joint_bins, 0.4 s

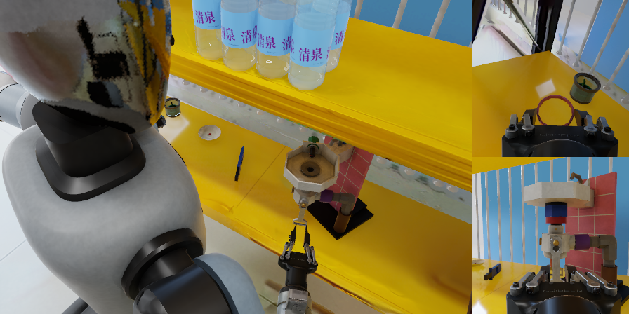R joints -67 43 -17 104 25 28 7, 393 -37 121, 75 66 0, 66 -75 0, 24. L joints 100 -23 -32 -113 -94 -35 -66, 307 625 77, 40 74 -54, 91 -36 19, 59. Camera -61 -361 924, 42 56 -71, 80 -60 0

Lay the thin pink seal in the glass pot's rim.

128 128 128 128 128 128 128 59 32 114 159 166 119 198 117 135
